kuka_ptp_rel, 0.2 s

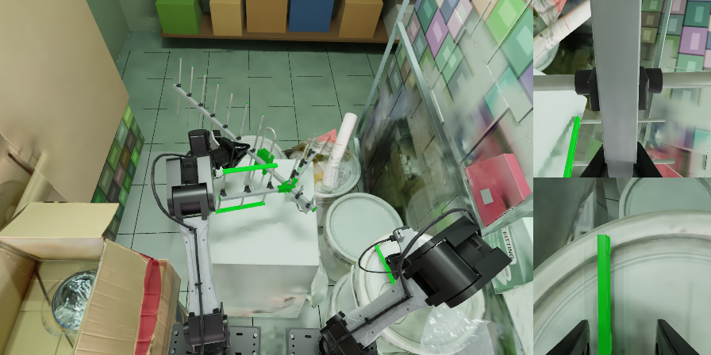R joints -56 117 46 -10 -29 -72, 245 -350 914, 49 15 -86, 32 -95 1, 39. L joints 10 149 92 22 55 -64, 587 102 976, 61 -72 -32, 25 -21 95, 13. Camera -85 24 1839, 54 0 -84, 3 -100 1

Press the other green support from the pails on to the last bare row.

R: PTP_REL {A1 0.00, A2 1.31, A3 -0.21, A4 1.38, A5 -0.77, A6 -0.19}
R: GRIP(39.8)
L: GRIP(0.0)
